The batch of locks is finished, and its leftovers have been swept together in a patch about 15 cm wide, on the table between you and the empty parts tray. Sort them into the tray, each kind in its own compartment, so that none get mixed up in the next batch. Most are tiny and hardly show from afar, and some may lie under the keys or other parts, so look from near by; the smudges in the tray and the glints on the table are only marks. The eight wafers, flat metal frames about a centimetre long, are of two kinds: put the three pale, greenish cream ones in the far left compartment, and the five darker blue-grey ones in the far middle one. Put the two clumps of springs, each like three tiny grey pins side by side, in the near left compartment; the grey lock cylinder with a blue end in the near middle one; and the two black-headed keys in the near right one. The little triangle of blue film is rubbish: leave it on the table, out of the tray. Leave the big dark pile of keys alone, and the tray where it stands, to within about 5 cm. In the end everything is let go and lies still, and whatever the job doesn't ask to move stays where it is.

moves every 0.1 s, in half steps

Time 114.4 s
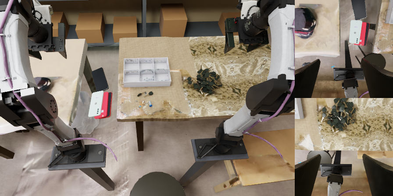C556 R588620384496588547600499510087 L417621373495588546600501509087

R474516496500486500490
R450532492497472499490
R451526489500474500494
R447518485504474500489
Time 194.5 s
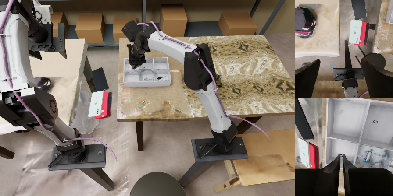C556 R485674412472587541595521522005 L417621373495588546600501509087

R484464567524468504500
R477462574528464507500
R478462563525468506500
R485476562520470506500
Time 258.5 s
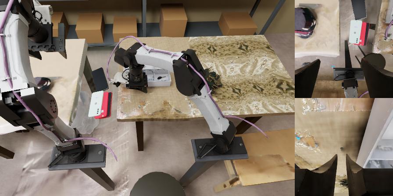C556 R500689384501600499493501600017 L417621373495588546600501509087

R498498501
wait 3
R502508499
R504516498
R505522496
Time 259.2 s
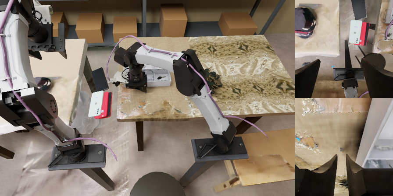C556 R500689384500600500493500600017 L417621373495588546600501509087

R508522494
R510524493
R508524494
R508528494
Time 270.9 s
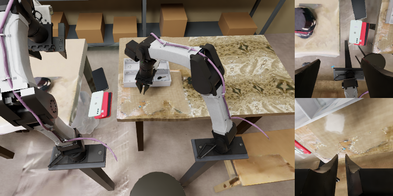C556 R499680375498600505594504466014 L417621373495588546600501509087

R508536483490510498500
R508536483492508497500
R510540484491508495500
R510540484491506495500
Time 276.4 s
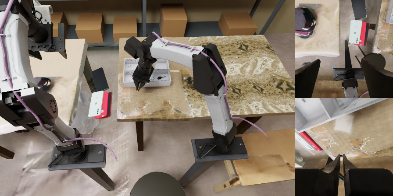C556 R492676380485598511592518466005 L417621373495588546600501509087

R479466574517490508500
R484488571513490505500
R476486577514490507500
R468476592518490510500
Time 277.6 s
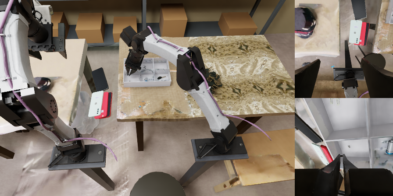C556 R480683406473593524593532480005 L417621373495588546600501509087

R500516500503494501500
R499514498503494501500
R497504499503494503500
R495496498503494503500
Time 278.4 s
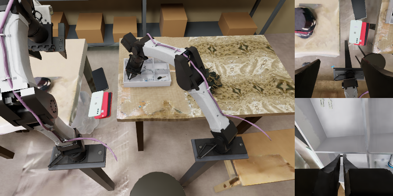C556 R480691406473593524593532481007 L417621373495588546600501509087

R498484501503496503506
R496480502503496503500
R496478502503496503500
R496476502503496503500
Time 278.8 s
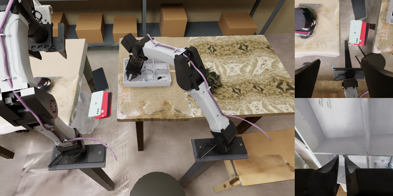C556 R480692406473593524593532481011 L417621373495588546600501509087

R496476502503496503500
R496478502
R496478502
R497478503
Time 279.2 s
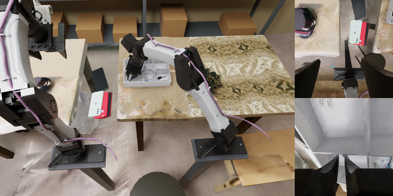C556 R480692406473593523593532482011 L417621373495588546600501509087

R497478503
R497478503
R495478504
R495478504
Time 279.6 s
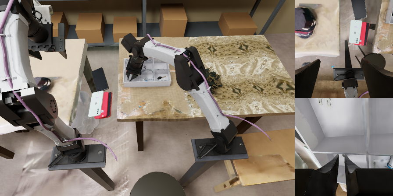C556 R480691406473593523593531483011 L417621373495588546600501509087

R495480504
R496482506
R495488504
R497496503
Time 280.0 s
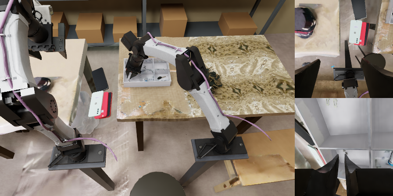C556 R479688406471593525593533483011 L417621373495588546600501509087

hold
R502504499
R502506499
R501506497
R501506497
R502504499
R502504499
R502504499
R502504499
R498458501504500505500
R497412503510500508500
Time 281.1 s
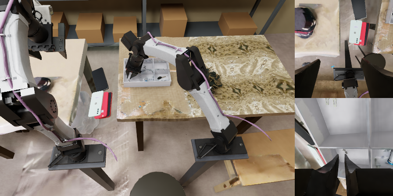C556 R480687406472593524593532483011 L417621373495588546600501509087

R501382493505496502500
R505364487500490496500
R514404467498486492512
R517480455498484490512
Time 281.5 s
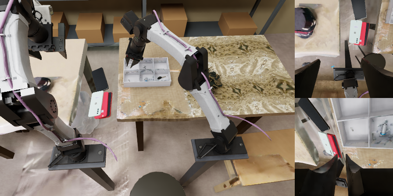C556 R482664402471593524594532487019 L417621373495588546600501509087

R532546435485486478507
R539542427485486478500
R543516430490488483500
R541500435493488485500
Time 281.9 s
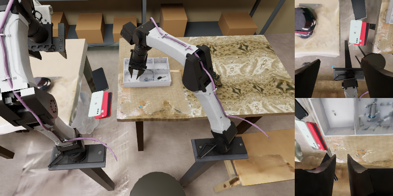C556 R489670390481597513597520491023 L417621373495588546600501509087

R539504436493488485500
R545518431492488482500
R546528433491488480500
R539548447490488478500
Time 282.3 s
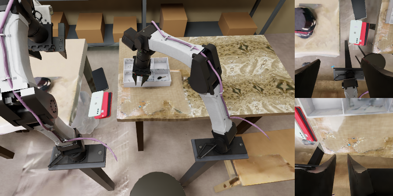C556 R494670380486599508599514495023 L417621373495588546600501509087

R532562459490488478500
R530574469490490478500
R525572473491492480500
R519558485493494485500
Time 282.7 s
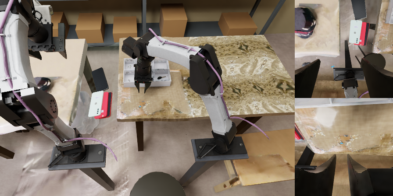C556 R497676374493600503600507499023 L417621373495588546600501509087

R514558491494496487500
R513560494495496489500
R513564494494498487500
R515566493493498485500
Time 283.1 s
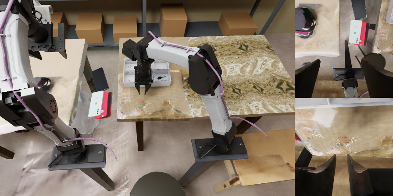C556 R498679373494600502600506501023 L417621373495588546600501509087

R513564494493498485500
R515570493493498485500
R516570492493498485500
R516570492493498485500
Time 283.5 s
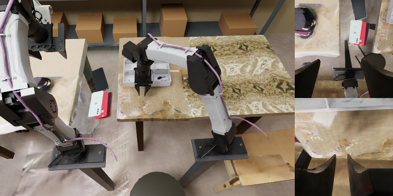C556 R497681373494600502600506501023 L417621373495588546600501509087

R516564492493498485500
R516560492493498485500
R516554492493498485500
R515552493493498485500
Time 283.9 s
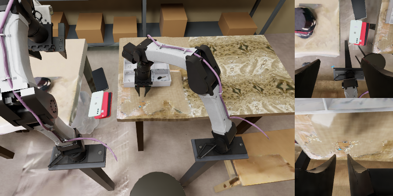C556 R498683373495600501600505501023 L417621373495588546600501509087

R515552493494498487500
R515550493494498487500
R512540492495500489500
R509524496497500493500
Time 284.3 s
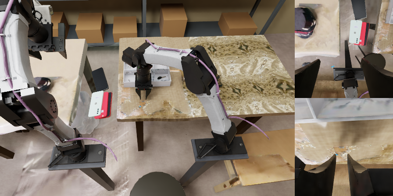C556 R499688372500600499600500501023 L417621373495588546600501509087

R504508498
hold
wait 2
R499508498
R499516498
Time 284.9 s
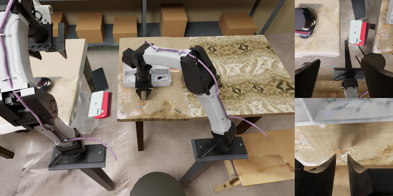C556 R499690372500600499600500501023 L417621373495588546600501509087

R499520498
R499516498
R499514498
R497516499
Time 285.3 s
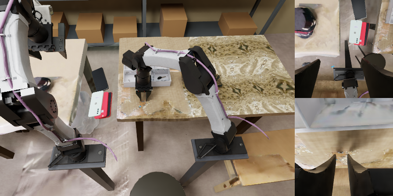C556 R499692372501600499600500501023 L417621373495588546600501509087

R497518499
R499518498
R500512500
R500504500
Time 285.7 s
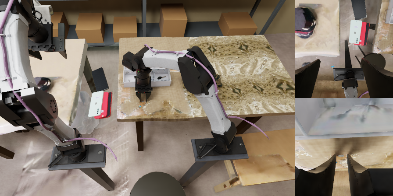C556 R499694372501600499600499502023 L417621373495588546600501509087

R500504500
R500504500
R500504500
R500504500
R500504500
R500504500
R500504500
R500504500
R500504500
R500504500
R500504500
R500502500500500500494
R500502500500500500494
R502502499500500500489
R502502499500500500490
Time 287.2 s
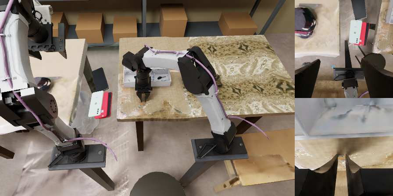C556 R499694372500600499600500502013 L417621373495588546600501509087

R502502499500500500491
R502502499500500500494
R502502499500500500495
R492462506509500509495
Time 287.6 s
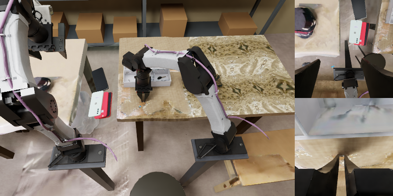C556 R499694372500600499600500502010 L417621373495588546600501509087

R481420515515500519504
R482384524522502523500
R486348533527502525500
R489362529523502522500
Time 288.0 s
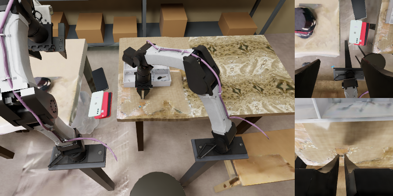C556 R498688373496600503600504502010 L417621373495588546600501509087

R488388554525502521500
R497418579522504519500
R507432596523504516500
R512440607522502514500
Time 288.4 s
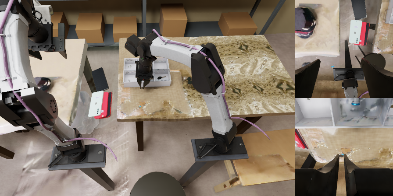C556 R498678384488598513599512499010 L417621373495588546600501509087

R509454606521500512500
R506464605521498512500
R505468573515496509500
R505464573515496509500
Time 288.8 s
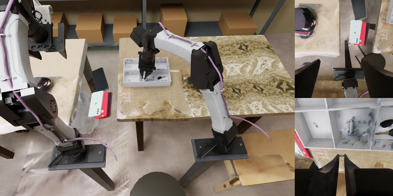C556 R499677397484597519599516499010 L417621373495588546600501509087

R503460582518498511500
R507460596519498513500
R507462574516500510500
R507462574516498510500
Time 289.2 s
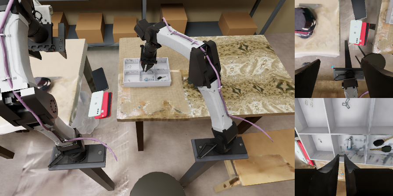C556 R500676409482595525598519499010 L417621373495588546600501509087

R502460581517498512500
R502458596519498513500
R507462572514498511500
R510486559514498511500
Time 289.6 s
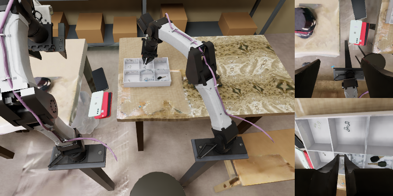C556 R501675421478592533597523499010 L417621373495588546600501509087

R505500553514496511500
R505512553514496511500
R513516534505498506500
R511524515
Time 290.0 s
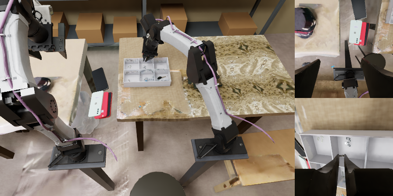C556 R500679429474588539596528501010 L417621373495588546600501509087

R502522504499494503500
R497520499501494502500
R497514497501494502500
R496510495
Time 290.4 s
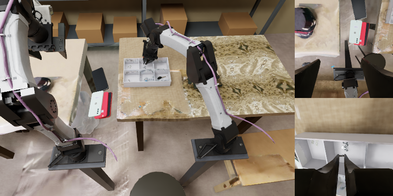C556 R500685429474588539596528501010 L417621373495588546600501509087

R495502498
R493502499
R492504497501494502500
R492506497498494501500
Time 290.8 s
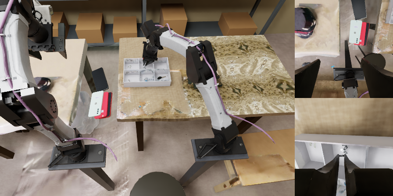C556 R500687429474588539596528502010 L417621373495588546600501509087

R494500496
R495494498501494502514
R494482501502494504506
R494478501502496504500
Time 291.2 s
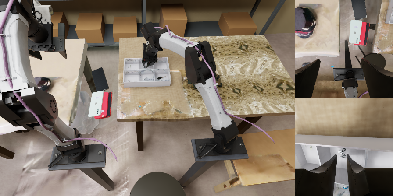C556 R500690429474589538596527502018 L417621373495588546600501509087

R493478499502496504500
R494476501502496504500
R494478501503496503500
R495478503
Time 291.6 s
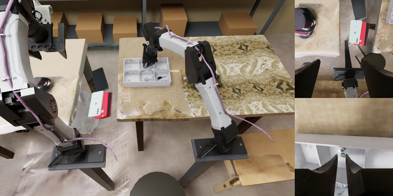C556 R500690428474589537596527502016 L417621373495588546600501509087

R495478504
R495478504
R495478504
R495478504
R495478504
R495480504
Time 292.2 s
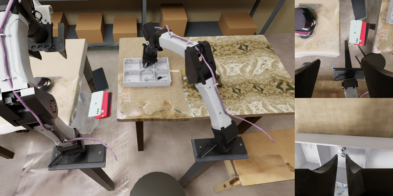C556 R500690428474589537596527503016 L417621373495588546600501509087

R495480504
R497482503
R499484503
R499488503
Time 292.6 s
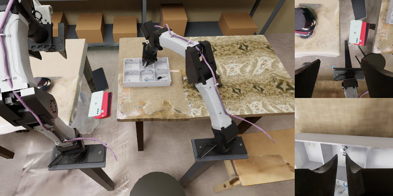C556 R500688429473589538596528503016 L417621373495588546600501509087

R500496500
hold
R502506499
R502504499
R502506499
R502504499
R502504499
R502504499
R502504499
R502504499
R497468503504500505500
R493430510513500509500
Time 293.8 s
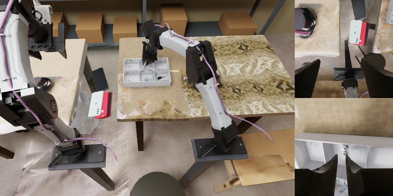C556 R500686429472588539596529504016 L417621373495588546600501509087

R497394499514500502500
R501368488513502494500
R502386466514502487500
R501416453518502483500
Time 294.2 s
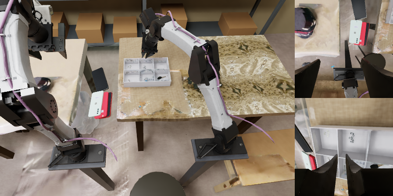C556 R499667425473586544596527507016 L417621373495588546600501509087

R510448440514504478500
R519482427507506472524
R526504428504510470524
R527514435504510472514
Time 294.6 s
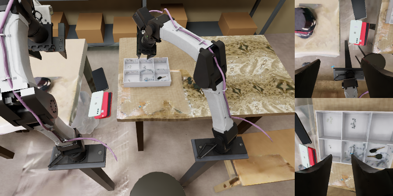C556 R498660413480585548598517510039 L417621373495588546600501509087

R526512451504510476500
R524508462506512480520
R523508469505512482520
R523510469503510483512
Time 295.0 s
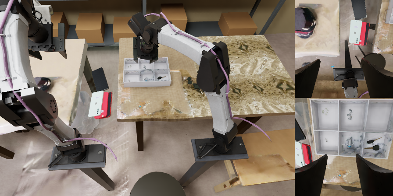C556 R499659406487585551599510509059 L417621373495588546600501509087

R521510473503508483500
R520510477502508486500
R519510480502508486500
R520512482502508486500
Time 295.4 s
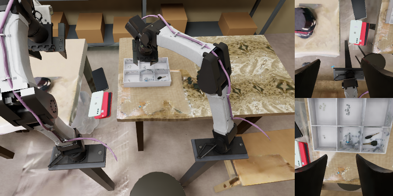C556 R500659403491585552600505508059 L417621373495588546600501509087

R518512483503508488500
R518512483501508488500
R518510487501508488500
R517510494500506491500
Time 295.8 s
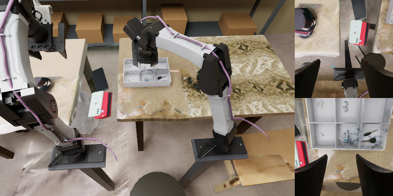C556 R500659400494585553600503508059 L417621373495588546600501509087

R516512497501506493500
R514512498501506493500
R514512498501506493500
R513510499501506493500
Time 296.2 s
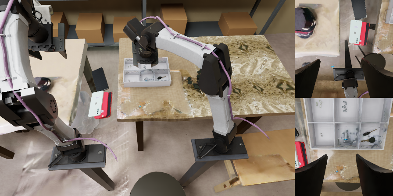C556 R501659400495584553600502506059 L417621373495588546600501509087

R513510499499504494500
R508508498
R505506497
R502506499
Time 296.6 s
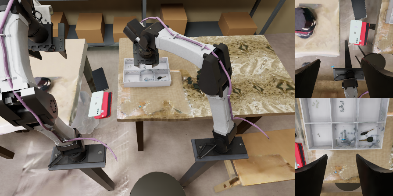C556 R502660400498584554600500505059 L417621373495588546600501509087

R502504499
R500504500
R500504500
R500504500
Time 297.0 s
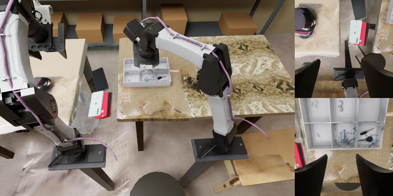C556 R502660400498584553600499505059 L417621373495588546600501509087

R498504501
R498504501
hold
hold
